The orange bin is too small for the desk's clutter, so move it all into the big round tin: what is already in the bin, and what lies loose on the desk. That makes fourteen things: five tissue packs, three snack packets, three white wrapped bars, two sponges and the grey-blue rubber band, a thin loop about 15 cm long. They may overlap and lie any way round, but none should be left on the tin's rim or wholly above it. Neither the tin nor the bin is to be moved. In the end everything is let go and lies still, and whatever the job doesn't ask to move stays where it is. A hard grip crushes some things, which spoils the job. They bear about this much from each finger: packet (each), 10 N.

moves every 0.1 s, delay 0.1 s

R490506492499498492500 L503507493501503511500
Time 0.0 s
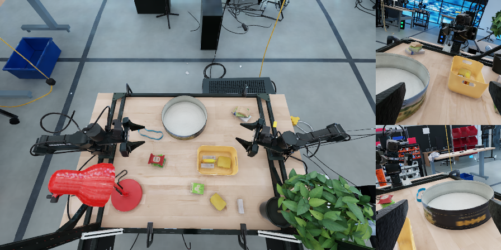C566 R558681324409501541541513590080 L449677319598511513516477404080

R481511485498496485500 L507515486502506522500
R474514479495493472500 L508518482503509536500
R471519477493490460500 L508520481505512546500
R472520476493488454500 L507518481505513551500
R475520477493488454500 L506517482505514551500
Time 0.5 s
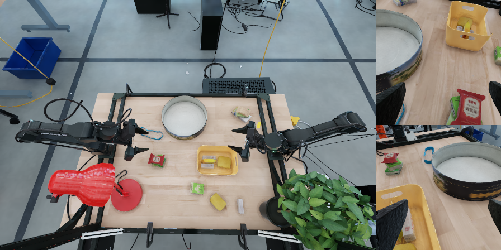C566 R546690314420553526532501595080 L454686311573568501509492401080

R476516478493488455500 L505517482505514551500
R477517479493488454500 L505518481505513551500
R475517477493488455500 L505517481504510541500
R473517476493489455500 L506515483503508531500
R475517478495491466500 L504510491501504516500
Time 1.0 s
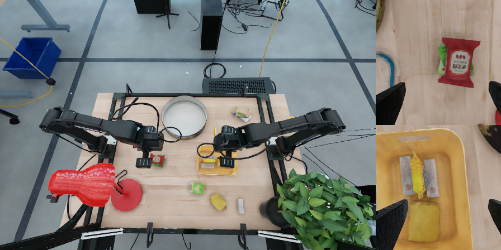C566 R533699303480598505510497599080 L457695302505600501492502400080

R478516481496494477500 L501503497500502506500
R488510489498497489500
R496503497500499496500
hold
hold
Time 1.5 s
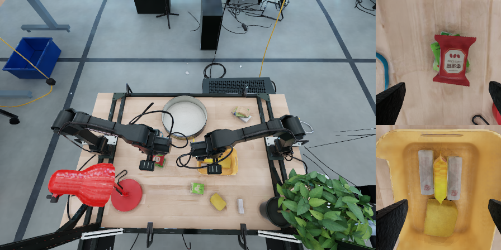C566 R528703298500600501504499600080 L458696301499600501490501401080

hold
hold
R495513497 L501514495500501500500
R491527493500501500500 L503527490500503500500
R494539494 L502539490499503500500
R498545498 L501542494499503499500
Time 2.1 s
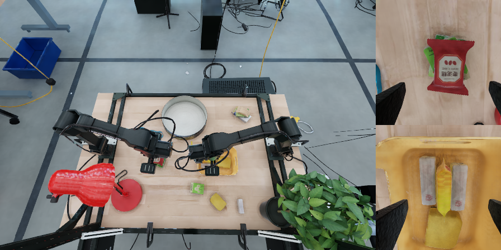C566 R526712296500600501505499600080 L458705298499600501486501401080

R500535500 L500533498
R500523501 L500522499
R499509500500501500488 L500510500500500501483
R500504500500501500488 L499504500501500501483
R500501500500500500487 L501500500500500500484
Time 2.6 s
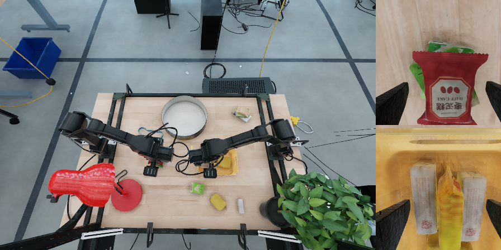C566 R526722296501600501506499600069 L458715297499600500485500401065

R500501500500500500493 L500500500500500500492
R500500500500500500492 L500500500500500500491
R500501500500500500495 L500500499500500500495
R500494500 L500492501
R501486500 L501483502
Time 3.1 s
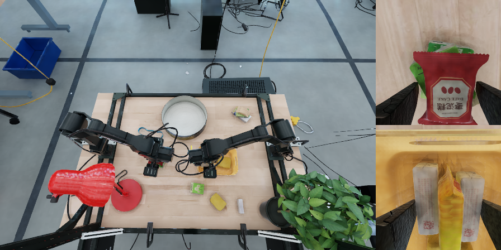C566 R526722296500600501506499600060 L459714297500600500485500401055

R500471500 L505475509
R500460500 L507472515
R500459500 L506482510
R500463500 L502494503
R500479500
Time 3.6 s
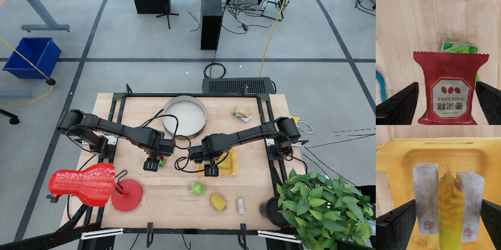C566 R526705296501600501506499600060 L461705301499600500485500401055

R500493501
hold
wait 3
R497493512
R494486525500498500500
R489485546502495502500
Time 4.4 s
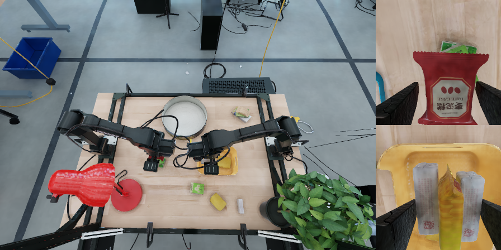C566 R524701301500600501505499600060 L461705301499600500485500401055

R485490561504493503500
R483495568505491504500
R483496569505490504500
R483498568504489504500
R482499568504488505500
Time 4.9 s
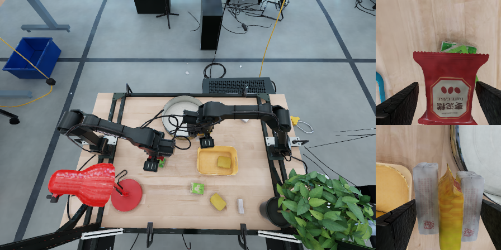C566 R517698333494600507490493599060 L461705301499600500485500401055

R483504568504489505500
R482507567504489505500
R483517564504491504500
R484525561503492504500
R488536545502495503500
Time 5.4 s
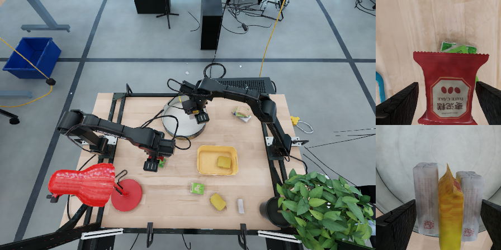C566 R509705366485598511474486595060 L461705301499600500485500401055

R491542531
R495534515
R498524506
R499510501500499500513
R499503500500499500513
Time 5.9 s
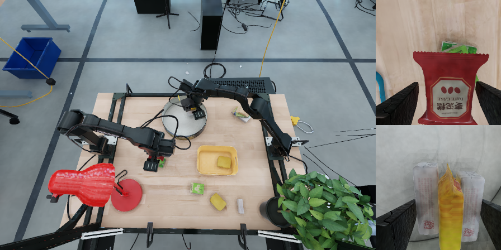C566 R507719375484598511472485595064 L461705301499600500485500401055

R500500500500500500509
hold
hold
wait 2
R507484500 L504500514
R514469499 L508500529
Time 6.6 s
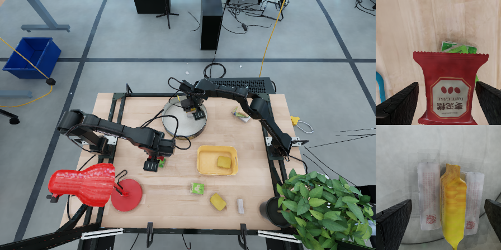C566 R507718374484598511471485595072 L461705303499600500486500401055

R537463497499509498500 L513499548
R556467495497516497500 L517499559
R568478495496523495495 L519499566
R571484494495527495495 L519499565501500499500
R573491493494530495495 L518499565
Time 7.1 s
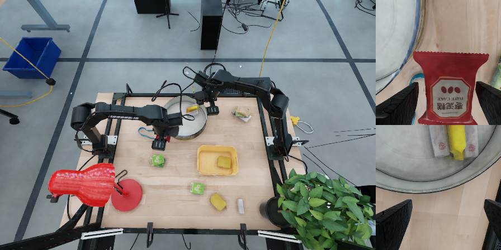C566 R534702372492599509499491600069 L469705332499600500486500401055

R574493494494531495500 L518499566
R573493494494528496500 L517512559500499500500
R573494493494526497500 L515524551
R560495495496518498500 L509538529
R547496495497511499500 L504546513
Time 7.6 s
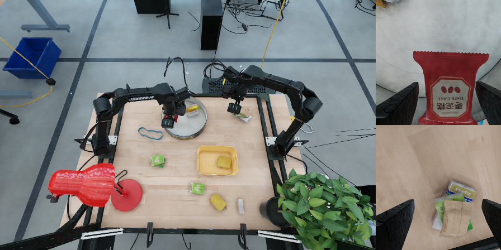C566 R570698368501600501544498590067 L477713359499600501487501401055

R523498497499504500500 L501537502
R507499499 L500524501
L501510500500500500510
L499504499500500500510
L501500500500500499506
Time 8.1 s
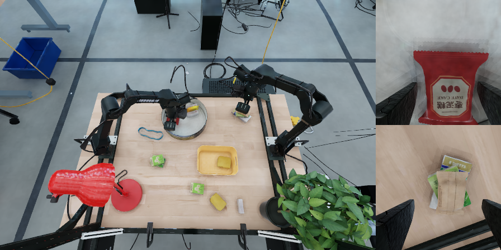C566 R576698367501600500546499589067 L477725359499600501487501401063

hold
hold
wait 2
R508513500500501500500 L499482498
R517526501500503500500 L498465495
R516539501500504500500 L495452477500509500500
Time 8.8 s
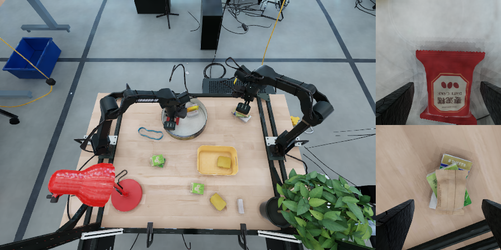C566 R579702367501600500548499588067 L477718358500600501487501401063

R510543501500503500500 L490451461500518500500
R504533501 L485467445500533500500
R502522501 L482484437500544500500
R500510501501500500486 L482495435500551501500
R500505499500500500486 L483496437501552500500
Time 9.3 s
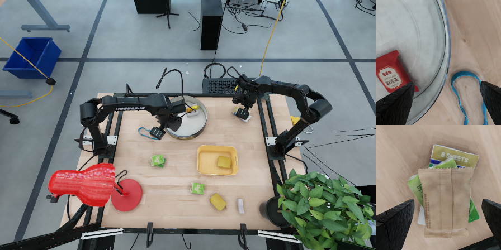C566 R582716368501600501550499586062 L469704331499600501433500425063

R500501500500500500486 L483496435500550500500
R500501500500500500493 L481495433500549500500
R500501500500500500491 L484496443500534500500
R501501499500500499494 L487497455500521500500
R500492499 L494498478500508500500
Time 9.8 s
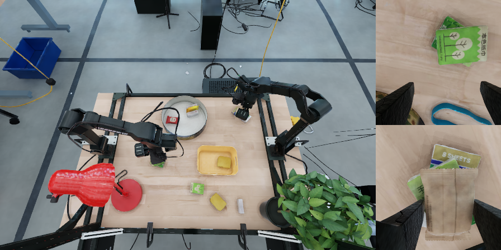C566 R581716368501600501550499587045 L461701301500600501401500486063

R499484500 L498499493
R490475500
R483471499
R487481499
R496494499
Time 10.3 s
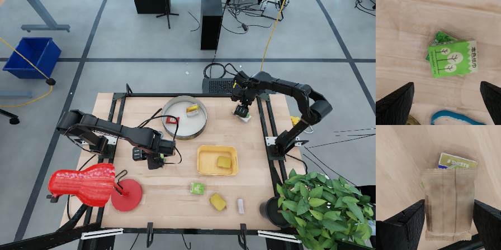C566 R577706367502600501550498586044 L461701300500600501401500487063

hold
hold
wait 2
R483498497500502501500
R467497494500504501500
R445496490500511501500
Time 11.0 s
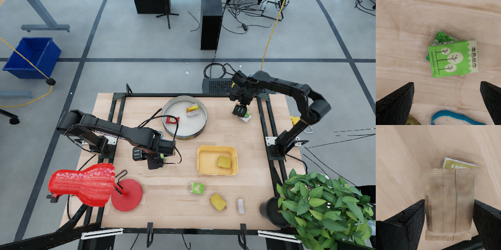C566 R571706366501600501552498585044 L461701300500600501401500487063

R433497487499516501500
R427497487500520501500
R428498487500521500500
R428498487500520501500
R428499486499520501500
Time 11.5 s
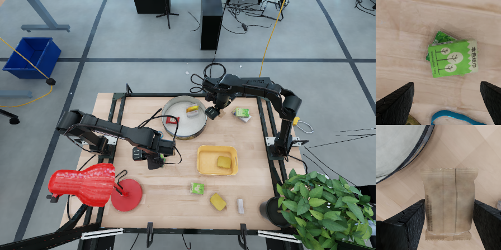C566 R535705360500600501577499564044 L461701300500600501401500487063

R432507487500517503500
R436516488501513504500
R460535493500507501500
R481550497499503498500
R495543500499501497500
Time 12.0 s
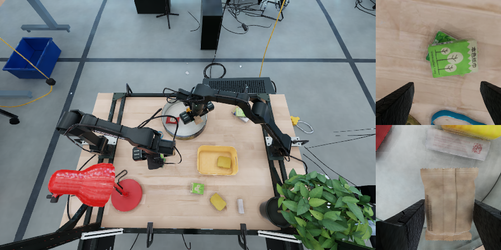C566 R511719356500600502587500549044 L461701300500600501401500487063

R497528500
R499511500500500500509
R501504500500500500509
R500500500500500500507
hold
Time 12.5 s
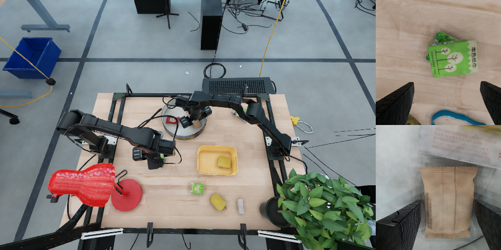C566 R511726356501600501587499549052 L461701300500600501401500487063

hold
hold
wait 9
R502482497 L498506498500489500500
R505465493 L496511496500478500500
R511453474502496501500 L495513497500464501500
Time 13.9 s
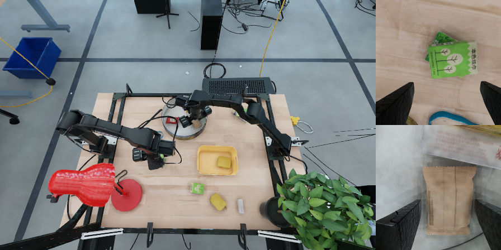C566 R512719355501600501587499549053 L460703299500600501404500473063

R518453459503493501500 L496511497500456501500
R521465444505488501505 L497509498500452501500
R521476437507484501505 L497509498500452501500
R517489431509480502508 L498509498500453500500
R511493430510477504506 L498510498500453500500
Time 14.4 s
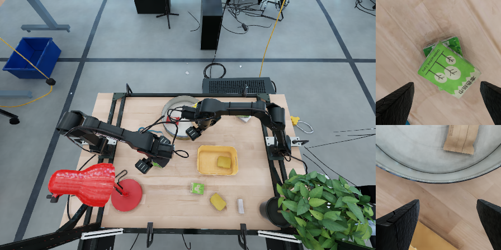C566 R520703327497599511573495568059 L459708298499600501452500412063

R506497429510476505507 L498510499500452501500
R501499428510475506500 L498510499500452501500
R493500428509476507500 L499516499499461500500
R488499429508477507500 L500521499500470500500
R482500431506480507500 L499522500500485501500
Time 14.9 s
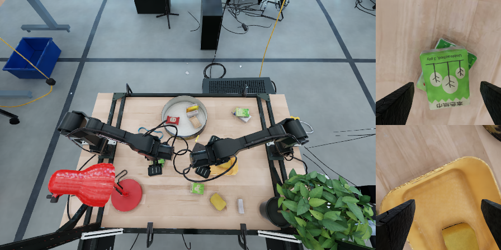C566 R518702291480595522540488591066 L459715298499600499522499402063

R478502431506482507500 L499519500500495500500
R479505445503489505500 L500510500500500500486
R482508459502494502500 L500504499500500500486
R490505481 L500501500500500500485
R497502494 L500501501500500500492
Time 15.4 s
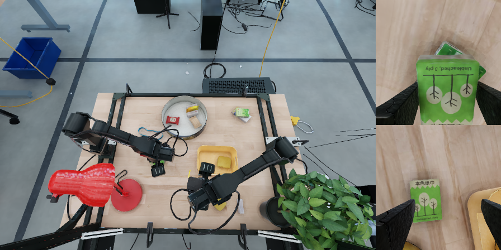C566 R509705267470593522523484596066 L459719297499600499527500404048

L499495501500500500495
L499489500
L502477504
L504468507
L507470513500500500507
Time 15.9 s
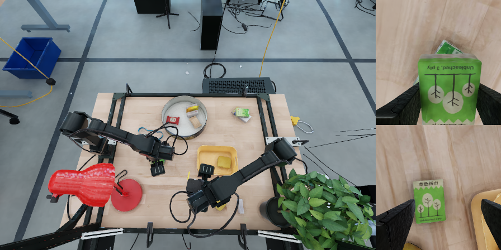C566 R509705267470593523523484596066 L460711299500600499527499404046

L509476517
L507487512
L501496504
hold
hold
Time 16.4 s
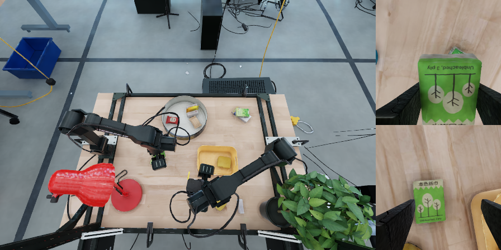C566 R509705267470593523523484596066 L462705303499600499526500404046

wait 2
R499513495 L504498517500504500500
R499527491499499501500 L509494533500508500500
R500540491500498500500 L514494554500520500500
R500545494500497500500 L518496567501529500500
R500534497 L520498574501537499500
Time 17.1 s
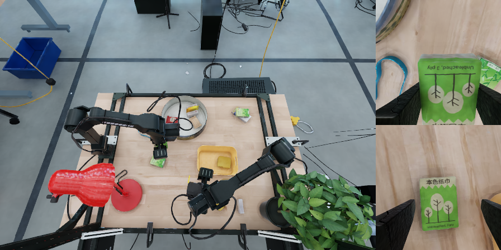C566 R509719264469592522521484596066 L467703322499600500502500400046

R500522499 L520498573500540499500
R500509499500500500483 L520501572500541499500
R501503500500500499483 L520503573501541499500
R500501500500500499483 L520512571501537500500
R500500499500500500492 L519519570501533500500
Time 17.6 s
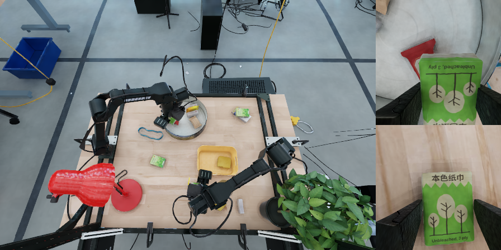C566 R509724264469593521520485597047 L477705359500600501438500422045

R500494500500500500495 L515532556500522500500
R501486500 L512542542500513500500
R500469503 L507537521500505500500
R500458506 L503527508
R498458511 L501512502500500500514
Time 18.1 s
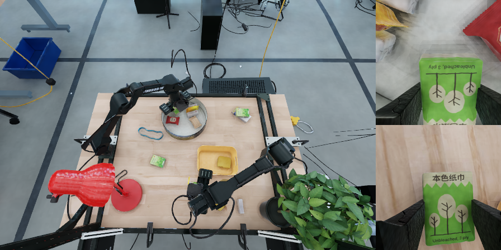C566 R509714265469593521521485597043 L481722377499600501422500437045

R498465515 L500504500500500500514
R499481510 L501500500500500499509
R499493504
R500500499
hold
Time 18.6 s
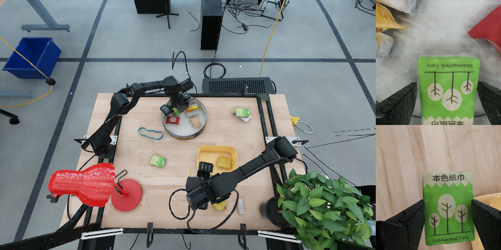C566 R508704269469593521521485597043 L481723377500600500423500437058

hold
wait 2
R501492515500502500500 L497482497
R502485529501504500500 L494465494
R501487554500513500500 L480457478500493500500
R502494569500521500500 L466460465500485501500
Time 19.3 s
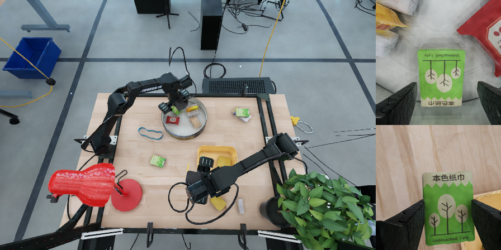C566 R509700283472593525531485594043 L476710371500600501427500432058

R503499577500529499500 L456475453500476501510
R502499576500532500500 L451489449500471501510
R502500576500533500500 L449500447499470500507
R502500576500534501500 L449502448499470500500
R503500575500534500500 L458506457500479500500
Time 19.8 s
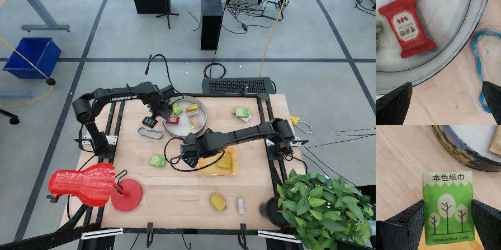C566 R511700318487592536573484567043 L454705348499600500462500407068

R503500575500533500500 L468508466500487501500
R503506574500529500500 L484505483500496501500
R502513572500526501500 L494501494
R501531555500516500500
R501544540500508500500
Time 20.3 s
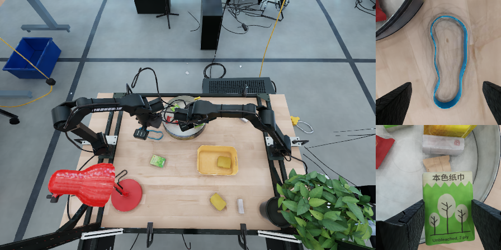C566 R513705353505592538596485525043 L447707340499600500473500404068

R500539519
R500528507
R499512501500500500515
R501504500500500499515
R500499501500500500509
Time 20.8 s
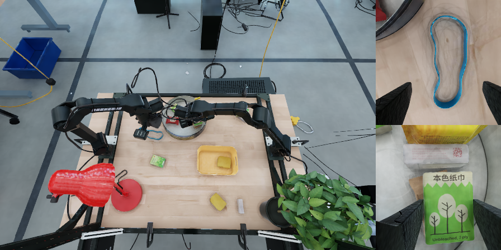C566 R513718357506592538596484524056 L446707340499600500473500404068

hold
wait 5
R505485501 L496514498
R510469501 L492527495500502499500
R532465505498487501500 L492538495500503500500
R553470509497475501500 L495542496500504500500
